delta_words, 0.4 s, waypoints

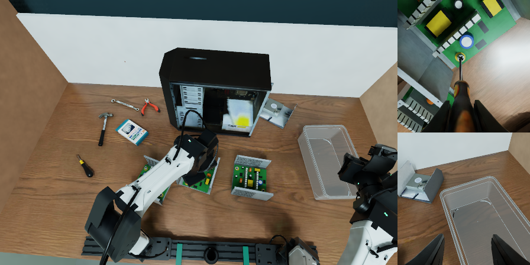R 471 584 241, 28 47 84, 94 5 -34, 39. L -38 732 238, -8 99 6, 50 9 -86, 19. Camera 870, 0 87 50, 100 0 0

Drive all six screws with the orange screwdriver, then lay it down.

R right 0 tipaway 0 open 1 L left 1 down 9 near 4 tipnear 6 cw 54 tipleft 4 close 19
